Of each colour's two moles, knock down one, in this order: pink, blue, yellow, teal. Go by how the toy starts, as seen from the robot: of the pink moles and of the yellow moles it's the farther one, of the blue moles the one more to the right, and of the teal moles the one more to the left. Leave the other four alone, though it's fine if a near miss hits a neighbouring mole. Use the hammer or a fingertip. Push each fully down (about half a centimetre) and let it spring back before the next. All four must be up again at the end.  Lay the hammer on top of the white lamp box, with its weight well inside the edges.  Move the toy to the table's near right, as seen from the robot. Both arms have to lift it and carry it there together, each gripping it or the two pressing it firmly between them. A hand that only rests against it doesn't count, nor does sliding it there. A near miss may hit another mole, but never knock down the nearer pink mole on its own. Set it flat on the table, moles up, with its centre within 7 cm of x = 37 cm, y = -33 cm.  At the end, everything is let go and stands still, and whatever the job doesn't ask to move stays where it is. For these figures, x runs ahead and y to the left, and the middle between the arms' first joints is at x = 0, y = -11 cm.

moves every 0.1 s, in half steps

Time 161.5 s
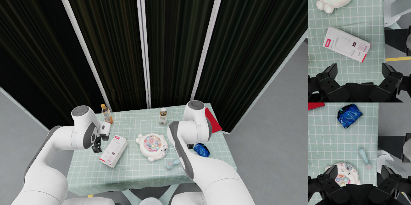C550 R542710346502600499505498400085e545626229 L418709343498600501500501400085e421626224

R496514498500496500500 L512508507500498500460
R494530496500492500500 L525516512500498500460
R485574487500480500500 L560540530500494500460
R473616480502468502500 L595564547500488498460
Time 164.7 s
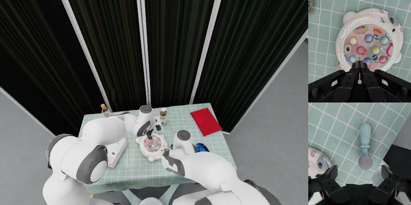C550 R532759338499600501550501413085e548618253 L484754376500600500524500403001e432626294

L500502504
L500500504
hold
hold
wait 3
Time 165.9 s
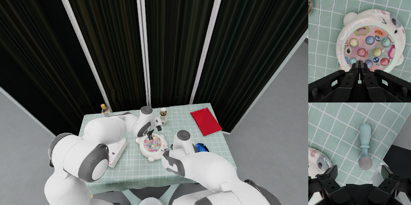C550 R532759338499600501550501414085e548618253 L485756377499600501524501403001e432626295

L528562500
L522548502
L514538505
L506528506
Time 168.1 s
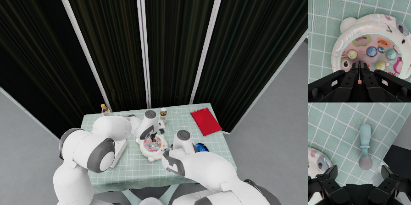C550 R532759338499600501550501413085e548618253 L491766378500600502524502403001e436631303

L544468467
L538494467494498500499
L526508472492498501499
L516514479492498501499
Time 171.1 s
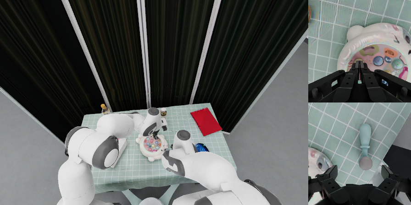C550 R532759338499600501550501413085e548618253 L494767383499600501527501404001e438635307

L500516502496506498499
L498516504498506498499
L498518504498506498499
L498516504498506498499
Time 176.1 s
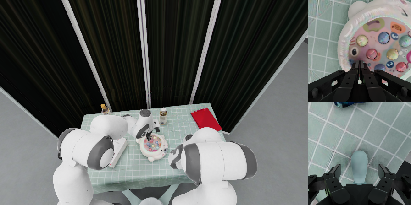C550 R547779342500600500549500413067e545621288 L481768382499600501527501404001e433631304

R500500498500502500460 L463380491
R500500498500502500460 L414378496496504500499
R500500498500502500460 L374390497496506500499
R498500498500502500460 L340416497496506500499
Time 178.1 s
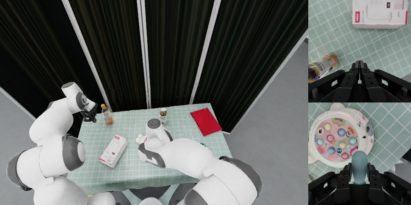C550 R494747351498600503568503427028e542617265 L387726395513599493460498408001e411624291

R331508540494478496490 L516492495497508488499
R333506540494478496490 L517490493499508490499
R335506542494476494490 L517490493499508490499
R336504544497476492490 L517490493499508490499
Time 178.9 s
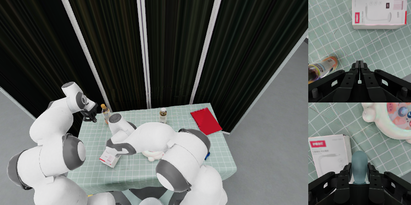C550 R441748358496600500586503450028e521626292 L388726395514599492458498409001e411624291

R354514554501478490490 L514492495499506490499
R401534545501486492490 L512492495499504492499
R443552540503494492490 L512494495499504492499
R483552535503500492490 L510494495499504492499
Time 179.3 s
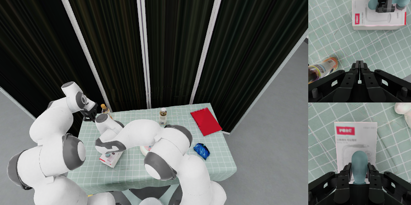C550 R421753361497600498591502459028e510635303 L388725395515599492458499409001e411624291

R504544530505504492490 L510494495499504492499
R506526529506504494490 L510494495498504494499
R506512529506504496490 L510494497500504494499
R506502527508504497490 L510494497500504494499
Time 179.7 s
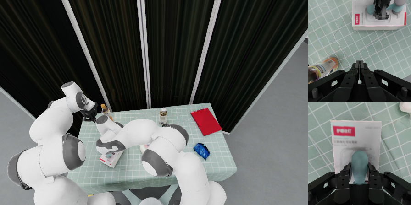C550 R421760362498600497591500459028e507639306 L388725395515598491458498409001e411624291

R508502525508504497490 L510494497500504494499
R508502525508504497490 L510494497500504494499
R508504525506502496490 L510494497500504494499
R508504525506502496490 L508494495498502494499
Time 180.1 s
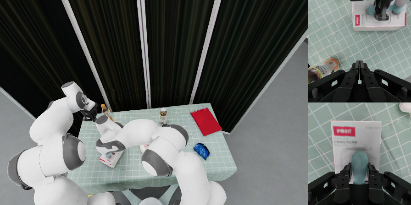C550 R421760362499600497591500459028e507639306 L389725395516598491457499410001e411624291

R508502525506502496490 L504496494
R508502525506502496490 L500496496
R508502525506502496490
R508502525506502496490
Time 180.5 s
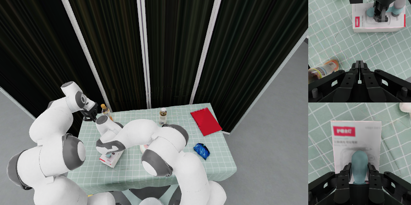C550 R421760362499600497591500459028e507639306 L389725395517598491457499410001e411624291

R508502525506502496490
R508502523506504498490
R509502517
R507502511
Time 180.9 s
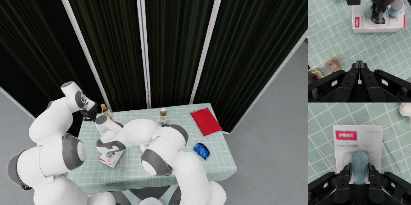C550 R421760364499600499591500458028e507640307 L389725394518598491457499410001e411624291

R507502509
R508502507
R508502507
R508502507500500498540 L500500500500500500540
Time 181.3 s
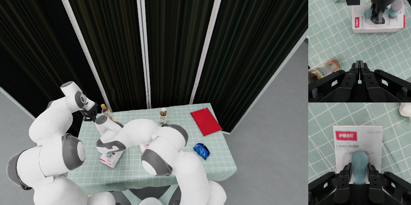C550 R421760364499600500591500458028e507640307 L389725394518598491457499410003e411624291

R508502507500500498540 L500500500500500500540
R508502507500500498540 L500500500500500500540
R506498504500502500540 L500500500500500500540
R502490502502500500539 L500500500500500500540
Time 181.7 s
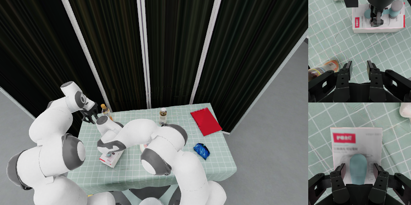C550 R421762365500600499591499458055e507641307 L389725394518598491457499410029e411624291

R500486502502500502530 L500500500500500500540
R500486500502500502521 L500500500500500500540
R502486500500502502513 L500500500500500500539
R502486498 L500500500500500500531
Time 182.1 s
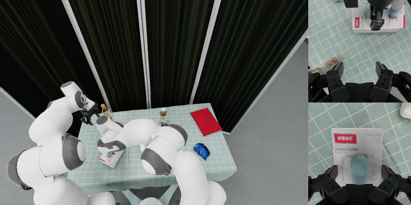C550 R421762365500600500591500458085e507641307 L389725394518598491457499410067e411624291

R502486498 L500500500500500500522
R502486498 L500500500500500500514
R502486498 L500500500500500500506
R502486498
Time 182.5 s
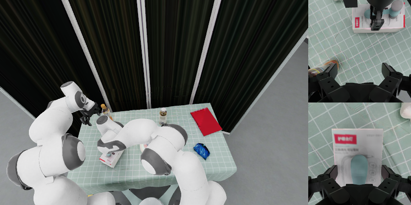C550 R421762365500600500591500458085e507641308 L389725394518598491457499410085e411624291

R502488496
R502488494
R503490492
R503490492
R503490492
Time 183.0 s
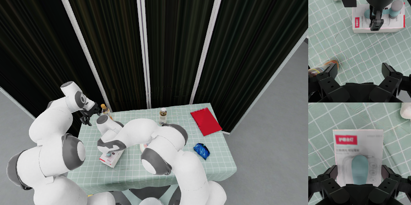C550 R421761366500600500591500458085e507641308 L389725394518598491457499410085e411624291

R505492492
R506494494
R506498494
R509474493
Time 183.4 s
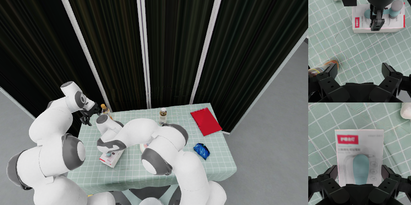C550 R421760366499600500591501458085e508640307 L389725394518598491457499410085e411624291

R509448493
R513402491
R517364489
R557378482 L516502497
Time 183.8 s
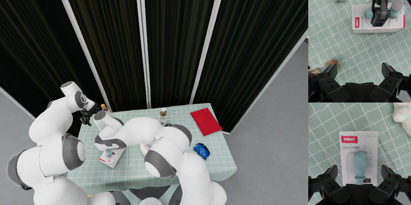C550 R422747366499600501590501457085e511635303 L390725394518598491457499410085e411624291

R600410477 L530502496
R647458468 L577502489
R679492461496496498500 L616504480
R682516457496476498500 L646504470
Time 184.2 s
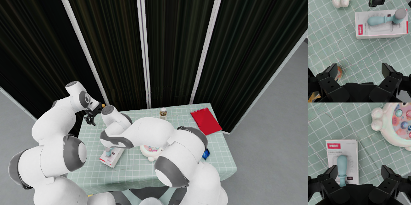C550 R439738365501600500590499457085e521627294 L400725395520597489454499411085e412624291

R670526456498456500500 L659504465502496504500
R655532457500440504500 L657502463504494506500
R645536460500430504500 L651504465506492506500
R641536464502426504500 L645506464506492506500
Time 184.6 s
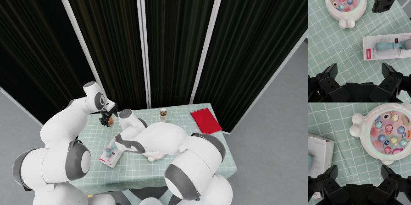C550 R460743361502600499598498480085e529622286 L422725392519597487453498412085e417622287

R639536466502424504500 L641508466508490505500
R637536466502422506500 L629528469508490505500
R637534468500422506500 L618548472506490504500
R637534470500422506500 L596584475506492504500
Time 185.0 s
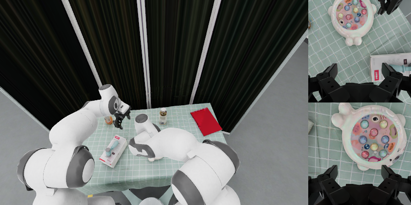C550 R483750357502600499597499523085e535619278 L446728387519598488453499412085e422621285

R634534472502422504500 L582612480506492504500
R632534471502420504500 L571636485504492502500
R631534469502420506500 L569648489504492502500
R618532472502426506500 L563640490504492502500
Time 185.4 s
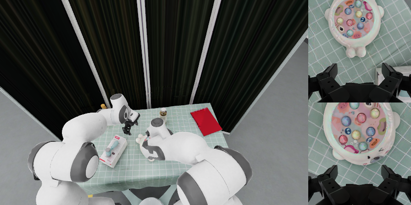C550 R503756354502600498581500559085e539618274 L458746385519598489453499412085e424624291

R610528476502432504500 L561628492504492502500
R580520482502448504500 L546596497504492502500
R557514486504460504500 L534568500504492502500
R531506492504474502500 L518538503506494504500
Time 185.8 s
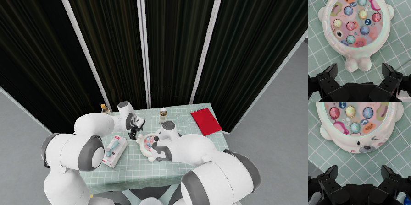C550 R516760352500600498565501576085e542618272 L465761383519597488454498411085e425628300

R514500495504484502500 L508516505506494504500
R506498498504490500500 L504504506506494504500
R504496500504492500500 L502502506506494504500
R504498500502494500500 L502502506506494504500
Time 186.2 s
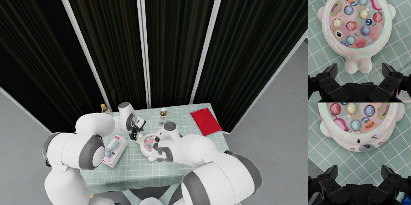C550 R516760351500600499562501578085e542618271 L465762383519597488454498411085e426629301

R504498498502494500500 L502502506506494504500
R504498498502494500500 L502502506506496504500
R504498498502494500500 L502502506506496504500
R504500498502494500500 L502502504506496504500
R504500498502494500500 L502502502506498504500
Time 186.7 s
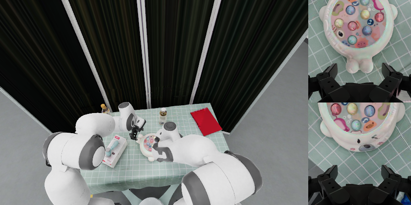C550 R516760351500600499562501579085e542618271 L465762384519597489455499411085e426629301

R504500498 L500502502506498504500
L500504500504498504500
L498504500504498504500
L498504500504498504500
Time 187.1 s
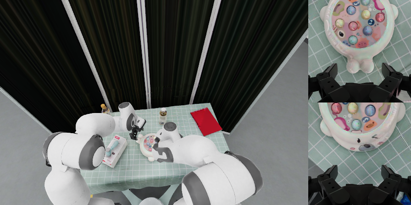C550 R517760351500600499561501580085e542618271 L466762384520597489455499411085e426629301

L498504500504498504500
L498504500504498504500
L498504500504498504500
L498504498
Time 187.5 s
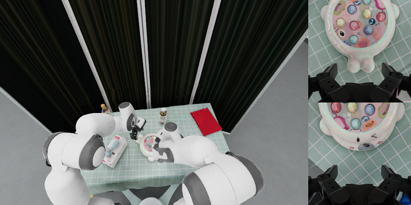C550 R517760351500600500560500580085e543618271 L466762384519598490456499410085e426629301

R496500500 L498504496
L498504496
L496502496
L496500498
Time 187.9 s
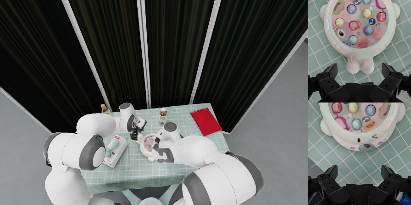C550 R517760351500600500560500580085e543618271 L466762384518598491456500410085e426629301

L496498500
L496496500
L496496500
R498528502500502500460 L496526500
R496552502500502500460 L498552500
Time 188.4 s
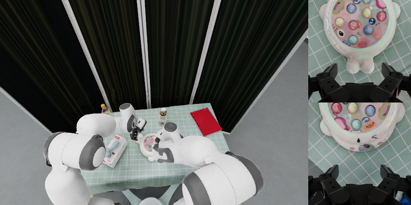C550 R517760351500600500560500580081e543618271 L466763384518598491456500410085e426629301

R496556502498502500460 L498554500
R496568500496502500460 L498564500
R496568502496502500460 L498562504
R496566504498502500460 L498556506
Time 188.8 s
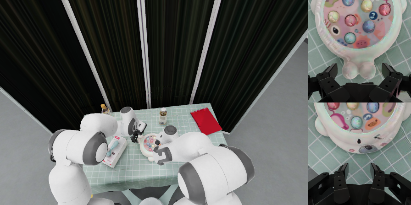C550 R517767351500600501560500580044e540619278 L466771383518598491456500410085e426632306

R496560504498502500460 L500548506
R496552504498502500466 L499538508
R496544506498502500475 L501530508
R493536508498502500485 L503524508
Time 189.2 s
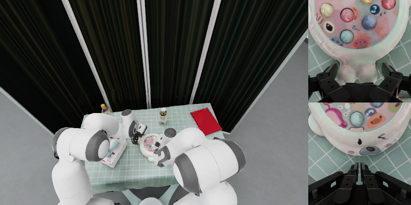C550 R517773351500600501560500580006e538620285 L465777382518598491457499410085e427635310

R491532509498502500494 L503522510
R491532511 L505522510
R489532513 L505522510
R491530513 L505520510
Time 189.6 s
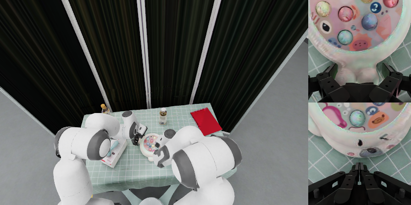C550 R517776351499600501560500580001e537621289 L466780382518598491456500410085e427636311

R491526511 L503516510
R491520511 L501510512
R493516510 L501506512
R493514510 L501504512
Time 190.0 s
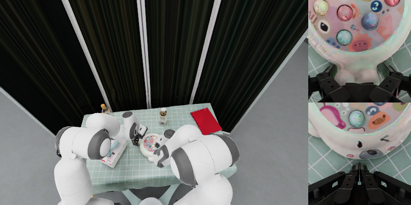C550 R516778351500600501559500580001e536622291 L466781382518598491456500410085e427637312

R493512508 L501504512
R493512508 L501504512
R493512508 L499504508
R493512508 L500502504
